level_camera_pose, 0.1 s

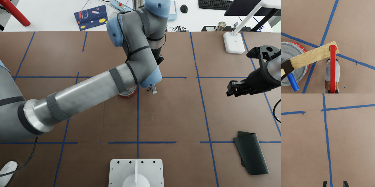R 391 465 174, 0 100 0, 100 0 -10, 30. L 47 537 329, -1 100 -9, 94 4 35, 8. Camera 696, 1 94 35, 100 -1 0
R598616293500600500600500490030 L512634332499600491594504535008

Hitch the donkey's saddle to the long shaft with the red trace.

R598616294 L512635332499600492594503535000
